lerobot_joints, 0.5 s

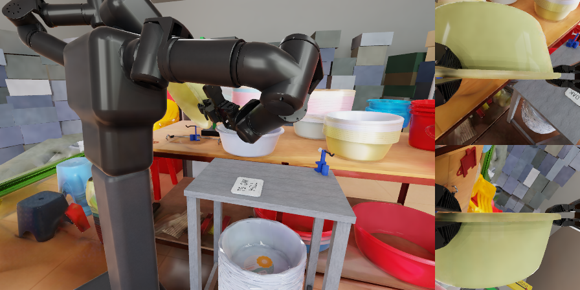R joints -73 -75 105 -127 -25 -34 -1, 318 -25 271, 22 97 8, 81 -23 55, 11. L joints -56 134 -3 -145 68 14 -58, 271 206 435, 47 -32 -82, -81 22 -55, 11. Camera -275 -706 360, 68 68 -28, 71 -71 0
{"right_j1.pos": -73.4, "right_j2.pos": -75.0, "right_j3.pos": 104.8, "right_j4.pos": -126.9, "right_j5.pos": -25.1, "right_j6.pos": -33.7, "right_j7.pos": -0.6, "right_grip.pos": 12, "left_j1.pos": -56.2, "left_j2.pos": 134.4, "left_j3.pos": -2.8, "left_j4.pos": -145.5, "left_j5.pos": 68.3, "left_j6.pos": 14.2, "left_j7.pos": -58.3, "left_grip.pos": 12}

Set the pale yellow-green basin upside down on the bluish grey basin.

{"right_j1.pos": -76.7, "right_j2.pos": -81.3, "right_j3.pos": 102.8, "right_j4.pos": -132.3, "right_j5.pos": -21.2, "right_j6.pos": -28.6, "right_j7.pos": -1.4, "right_grip.pos": 0, "left_j1.pos": -68.3, "left_j2.pos": 130.2, "left_j3.pos": -16.2, "left_j4.pos": -149.9, "left_j5.pos": 62.0, "left_j6.pos": 10.0, "left_j7.pos": -53.9, "left_grip.pos": 0}
